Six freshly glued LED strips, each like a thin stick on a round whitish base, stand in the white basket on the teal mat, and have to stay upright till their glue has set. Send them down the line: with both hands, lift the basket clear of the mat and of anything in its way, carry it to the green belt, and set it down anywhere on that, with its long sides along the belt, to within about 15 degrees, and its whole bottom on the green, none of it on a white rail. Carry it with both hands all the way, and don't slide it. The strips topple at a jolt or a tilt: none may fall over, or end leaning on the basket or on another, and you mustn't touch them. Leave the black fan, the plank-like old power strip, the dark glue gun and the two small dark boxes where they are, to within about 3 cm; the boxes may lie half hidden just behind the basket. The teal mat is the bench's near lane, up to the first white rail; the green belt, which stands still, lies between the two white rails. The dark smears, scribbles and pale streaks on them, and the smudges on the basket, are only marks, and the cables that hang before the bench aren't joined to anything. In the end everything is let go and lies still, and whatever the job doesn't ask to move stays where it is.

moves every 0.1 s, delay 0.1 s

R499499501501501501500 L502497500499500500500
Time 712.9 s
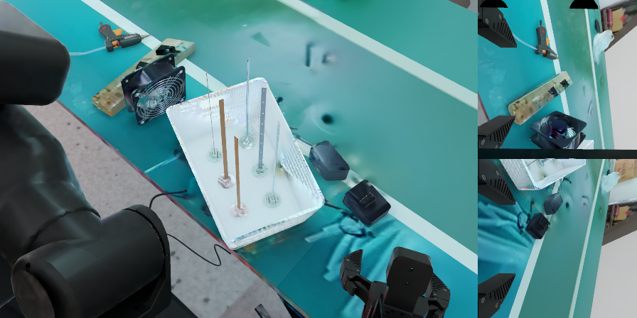C556 R567689323528559576594497467108e472673245 L381696455571559539548501412108e334675349

R498498501501501502500 L504495499498500499500
R495496503502502504494 L511487498497501498494
R492494505503504505494 L514483497495501498494e486493512
R489492507505505507488 L522477496494502498488e484493519
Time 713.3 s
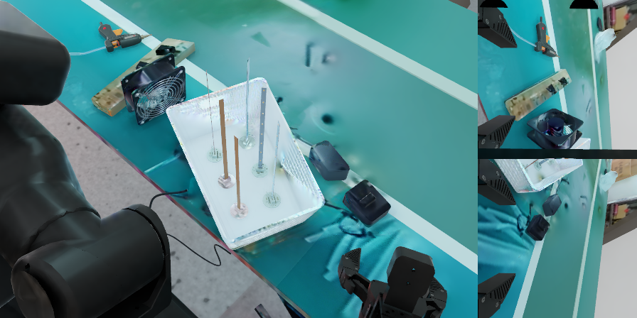C556 R565689324528559576593503463105e472674246 L386692455573559535547494412105e333675353

R487492508505506509491 L524477494492502498491
R486492509505507509486 L533474494492502497486
R484492511505507510489 L538473494492502497489
R481493511504508511483 L546474491492503498483
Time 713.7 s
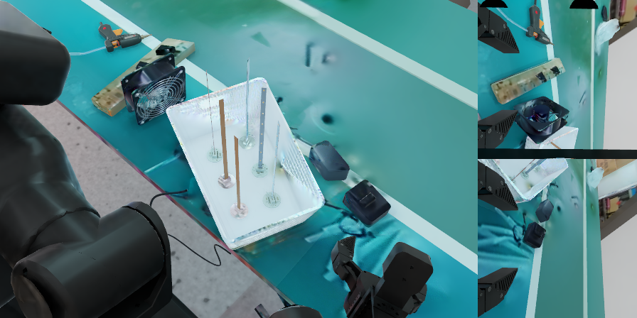C556 R559687327527558577587520455090e472677252 L397683452575561526545481413091e330674365

R480492512504509510487 L550475491492504498488
R478493514503509510481 L555477489492505498482
R477494515502509510487e509486476 L558479489492505499487
R476497509499511512480e512483471 L562483488491503502480e481458567
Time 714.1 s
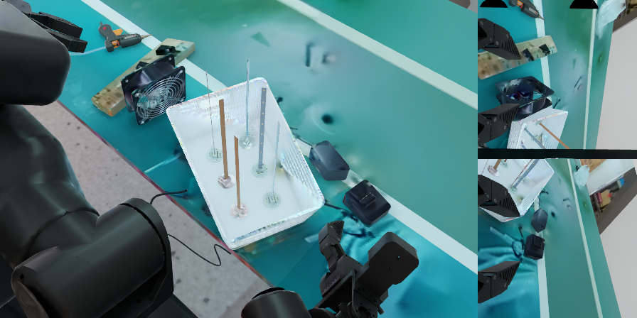C556 R552686333528557577580532448071e472679256 L415677449578561516540471413072e331672383

R470497509498513514486e509482469 L575480483490504503485e485448577
R461494511497515515480e501476460 L587480477489505505480e485433585
R456493511496517515486e496470454 L594482474488504507486e491419592
R451498509494519517480e494471456 L593493475487502510480e501406595
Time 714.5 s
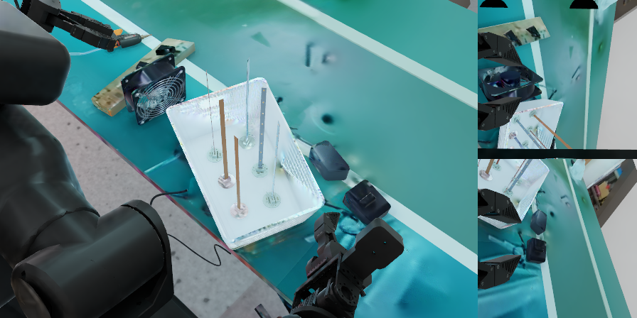C556 R548686337531559575574535442053e473676250 L432673446579561510534470411053e328662397

R448506507492519518486e493476466 L583506477487501513486e512396590
R457510502492514516490e495484477 L548520489490498514491e514418560
R460513504491511512500e496492489 L530525499494497512500e523459538
R478508505495504505500 L522519500499499508500
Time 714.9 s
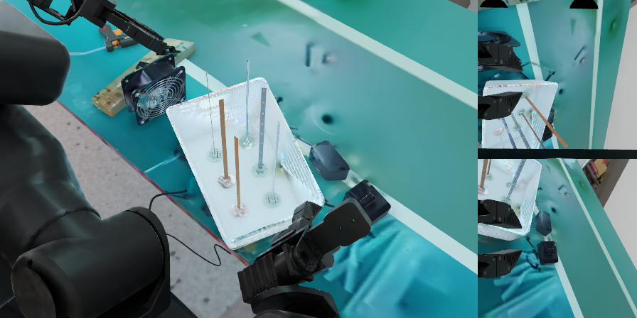C556 R536686339536569563555539426037e471671242 L458672438572569500535463414037e332638423

R481504510497503502500 L536514493500502506500
R483506508495507500500 L543516491500503507500
R477506513495506500500 L545519490500503508500
R480506512495505500500 L536522493501502508500
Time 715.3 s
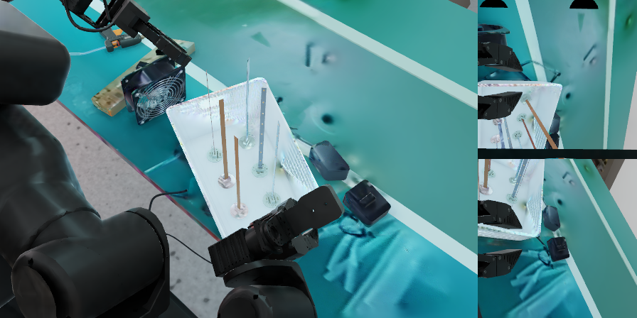C556 R529690342540575552546533418036e470672243 L474681436562578499539468413037e352646431

R482506511495505500500 L528525493501503507500
R486506509496504500500e503503505 L519524497501502506500
R488506509497503499500e505501502 L514522498501501506500
R492506504497502499500 L508516499501500505500
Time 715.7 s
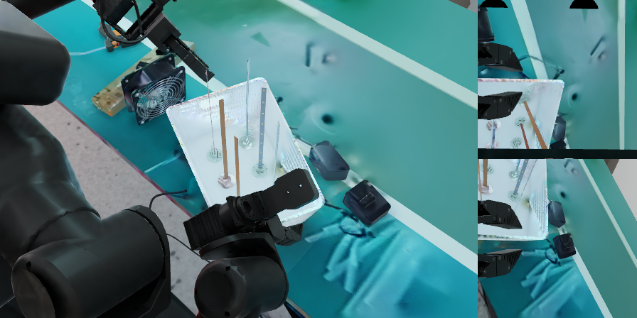C556 R524692344544578545540527413036e470675247 L482690434556583499539473412037e366651433

R492504504 L505511499501500503500
R498501502 L502505500
Re503499498 L500502500
hold
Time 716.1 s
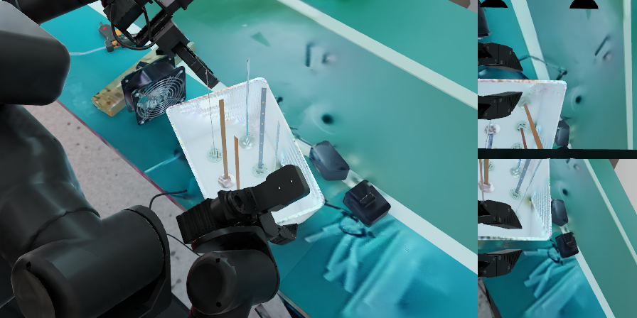C556 R523694345545578543539526412036e470675247 L484694434553585500539475412037e370652433

hold
hold
hold
R499503501 L500504500
R499507502 L501508499
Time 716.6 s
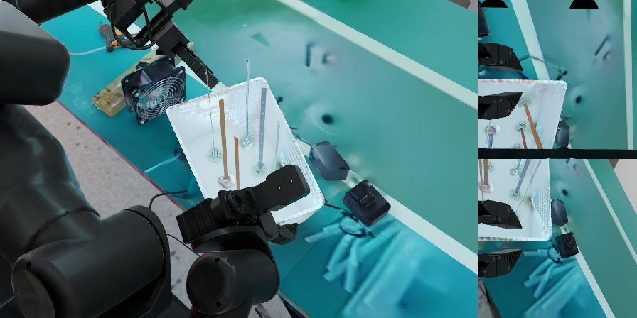C556 R523694345545578543540525412036e470674247 L484694434553585500540475412037e370652432

R497514503 L502515495
R497520504 L502519493
R496524504499501501494e492498496 L502522492499501500494
R496524504499501501494e494497495 L502523492499501500494
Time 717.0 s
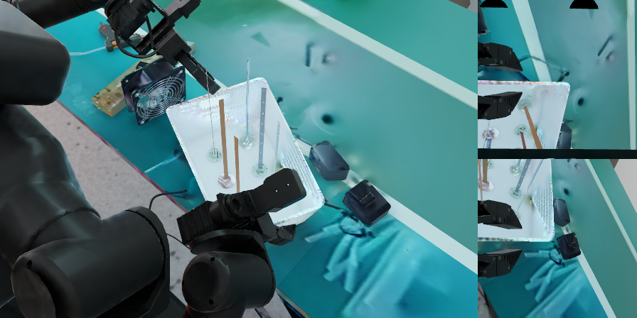C556 R522699347546578543539525412036e467675247 L484699433553585500540476411037e370654431

R495522504499499501489 L502521493499500500489
R496520503499500501492 L501519493499500500492
R498514502500500500488 L501513494500500500487
R498509502500500501491 L501509495500500501491
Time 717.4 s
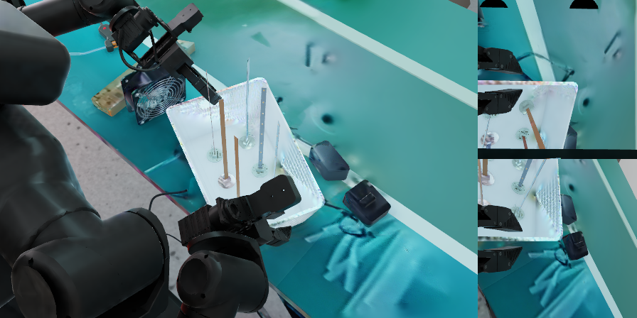C556 R521707349546578542540525412025e465674246 L485707432553585500539475411026e370657429

R499505500500501501476 L501504497500500500475
R500502500500500500479e504498497 L500502499499500500479
R500501500500500500487e505497496 L500501499499500500487
R499501500500500500493 L500501500500500500492
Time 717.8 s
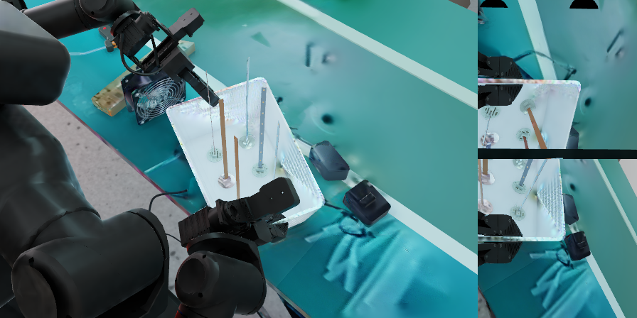C556 R521708349546578542539525412007e464674246 L485708431553585500539475412009e370658429

R499501500500500500493 L500501500500500500492
R499501500500500500493 L500501500500500500492
hold
hold
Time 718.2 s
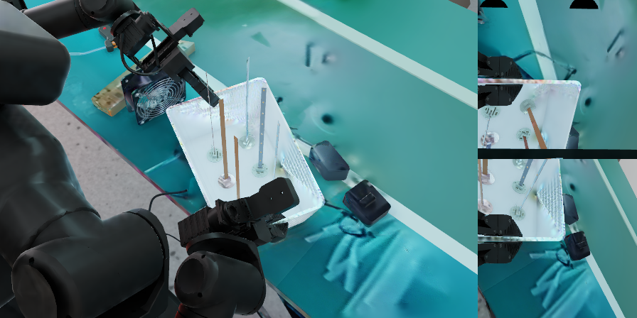C556 R521708349546578542539525411007e465674245 L485708431553585499539475412009e370658429

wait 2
R499500500 L500500500
R499499500 L500498500
R500493500 L500493500
R500487500 L500487500
R501478501 L501478501
R502473502 L502472502
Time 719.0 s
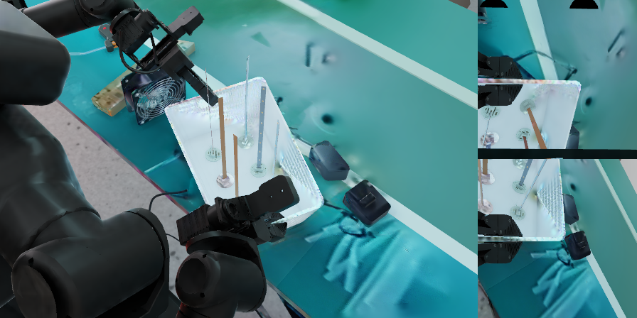C556 R520706348545579542539525411007e466674246 L485706430552585499540475412009e370657429

R503469503 L503469502
R504468503 L503468502
R506471506501499499493e532499507 L504470505
R508474508e537496507 L505473506
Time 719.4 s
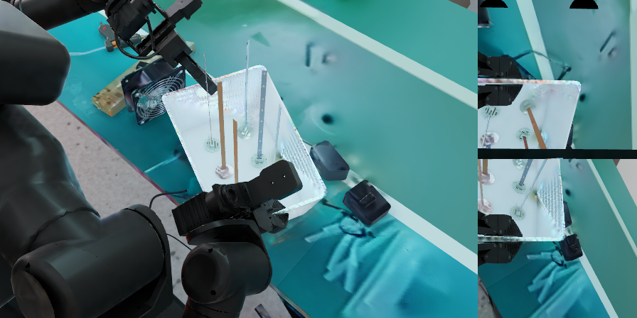C556 R521695348545579542539525411007e473675249 L485696430552585499540475412009e372654431

R513481514501497499493 L506481510501498500492
R518486518501496498493 L508487513501497500492
R525492524500495498493 L512493518500496499492
R529495530500495499493e552484514 L513497521500495500492
